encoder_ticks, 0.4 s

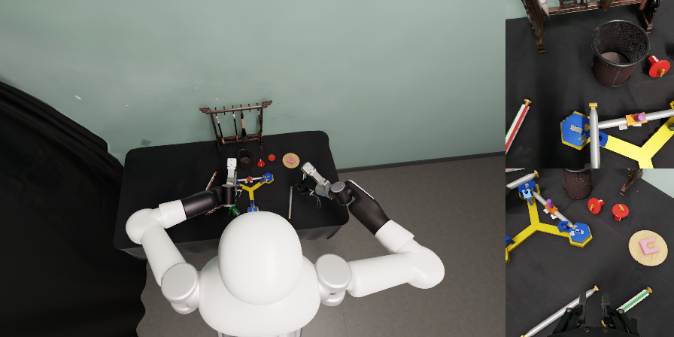R joints 67 82 -83 -111 68 29 15, 445 -236 152, 51 50 -70, 70 -71 0, 20. L joints -73 35 95 -100 -126 16 64, 476 95 79, 49 -4 -87, -9 -100 0, 12. Camera 0 -2 1267, 44 0 -90, -5 -100 -2
2814,2980,1100,783,2827,2377,2215,20,1216,2451,3133,905,618,2231,2773,12

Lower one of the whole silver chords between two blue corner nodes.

2814,2980,1100,783,2827,2377,2215,20,1206,2388,3141,919,632,2268,2754,0
